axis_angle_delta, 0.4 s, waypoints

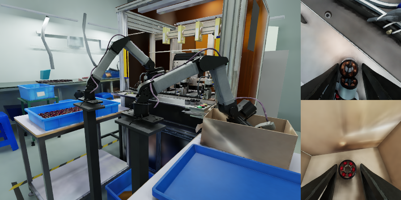R 370 -639 26, 3 -81 -58, -100 -5 1, 48. L 436 122 155, 30 29 -91, 67 -74 -1, 48. Camera -444 -705 376, 71 67 -21, 69 -73 0

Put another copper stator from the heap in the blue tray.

right position: 0.0 0.0 0.0; rotation: -0.14 -0.96 -0.23 0.1; gripper: 4.9
left position: 0.0 0.0 0.0; gripper: 0.5
